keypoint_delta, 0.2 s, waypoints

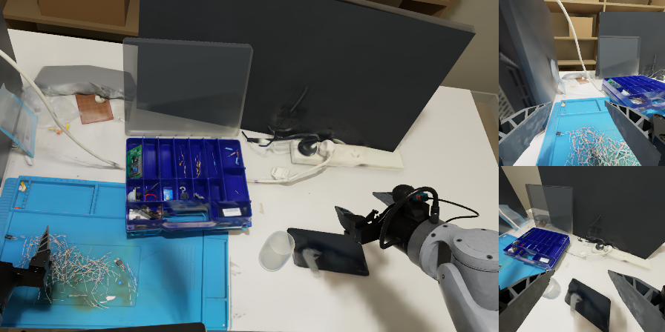R 330 668 395, -33 61 72, 91 -1 42, 82. L -230 759 331, 7 26 96, 100 -1 -7, 83. Camera 893, 17 82 55, 98 -20 0

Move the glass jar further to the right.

R469521494502503501503504497
